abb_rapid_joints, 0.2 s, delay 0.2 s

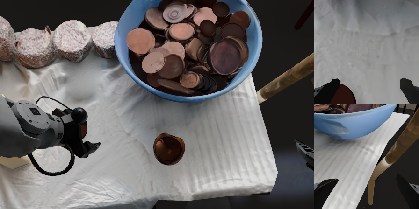R joints -125 -79 152 -121 -1 28 82, 251 -400 161, 73 32 -60, 39 -92 -2, 82. L joints 150 69 -93 -114 -102 -11 -3, 356 154 56, 20 -36 -91, -88 -48 0, 81. Camera 98 -4 812, 39 -5 -92, -13 -99 0
T_ROB_R: MoveAbsJ [-124.8,-78.7,152.0,-120.5,-1.4,28.0,81.8], vmax, fine, tool0;
T_ROB_R: g_MoveTo 82.2;
T_ROB_L: MoveAbsJ [149.6,69.0,-92.6,-113.8,-101.8,-11.5,-2.5], vmax, fine, tool0;
T_ROB_L: g_MoveTo 81.2;

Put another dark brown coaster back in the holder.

T_ROB_L: MoveAbsJ [149.3,64.4,-89.9,-113.3,-106.3,-11.6,-1.2], vmax, fine, tool0;
T_ROB_L: g_MoveTo 82.2;
